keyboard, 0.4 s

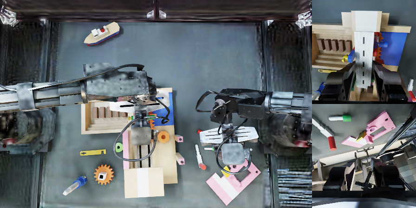R 226 582 -93, 24 58 -78, 96 -28 9, 27. L -51 562 63, -11 99 -10, 99 12 7, 28. Camera 699, 0 99 12, 100 0 0

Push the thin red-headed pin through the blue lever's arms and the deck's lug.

R> d12 f14 w14 i6 q14 j4 L> x28
